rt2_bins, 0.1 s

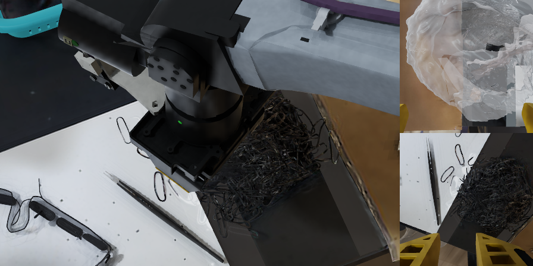R 228 -125 111, 4 0 -100, 49 -87 2, 26. L 275 347 309, 50 0 -87, 1 -100 0, 93. Camera -61 -3 889, 36 -15 -92, -38 -92 0

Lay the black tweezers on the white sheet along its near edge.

0 128 131 121 128 128 128 184 128 128 128 128 128 128 0
